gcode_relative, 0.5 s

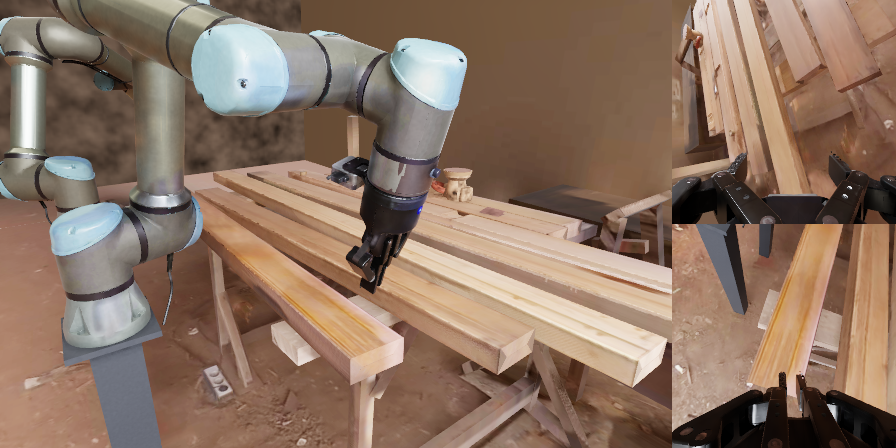R 326 -712 182, 7 33 -94, 94 28 17, 13. L 414 780 255, 57 -36 -74, -71 24 -66, 88. Camera -16 -1124 463, 52 78 -34, 83 -56 0

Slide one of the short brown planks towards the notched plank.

T1 G91 G1 X-3.0 Y-21.7 Z-14.7 A2.0 B2.1 C-4.1 S13.1
T2 G91 G1 X2.4 Y25.3 Z-11.2 A-3.2 B0.6 C3.0 S87.6
